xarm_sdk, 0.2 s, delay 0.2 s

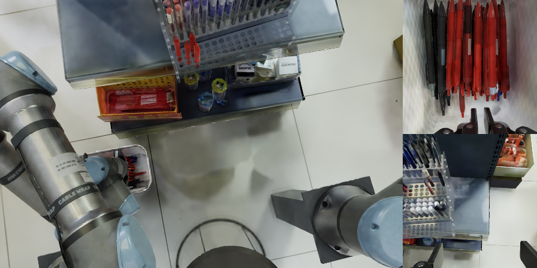R 381 -359 948, 47 0 -88, 3 -100 2, 88. L 265 245 114, 4 -7 -100, 100 -5 4, 12. Camera 157 -3 1292, 14 -4 -99, -23 -97 0
right.set_servo_cartesian([380.8, -359.5, 948.0, 178.9, -27.9, 2.0])
right.set_gripper_position(850)
left.set_servo_cartesian([265.1, 245.1, 114.4, 177.5, 4.1, 87.0])
left.set_gripper_position(117)

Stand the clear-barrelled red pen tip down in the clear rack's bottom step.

left.set_servo_cartesian([266.1, 242.6, 69.3, 177.0, 6.7, 87.0])
left.set_gripper_position(114)
